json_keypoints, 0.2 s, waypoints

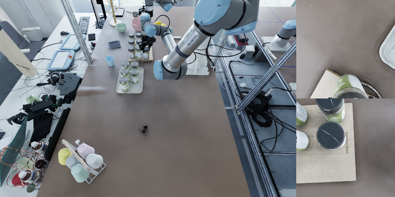R 419 -356 171, 0 0 -100, 3 -100 0, 87. L 436 -41 128, 0 0 -100, 82 57 0, 58. Camera 363 1110 1018, 3 -57 -82, -100 -4 -1
{"right": {"points": [418.4, -355.7, 291.0, 417.4, -302.6, 171.0, 420.0, -409.2, 171.1]}, "left": {"points": [435.9, -41.0, 248.3, 467.7, -18.5, 128.3, 403.7, -62.8, 128.3]}}

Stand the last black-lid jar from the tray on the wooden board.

{"right": {"points": [418.6, -356.0, 291.4, 417.5, -303.0, 171.3, 420.2, -409.4, 171.5]}, "left": {"points": [424.2, -98.8, 241.6, 436.4, -84.0, 121.6, 411.7, -113.2, 121.5]}}
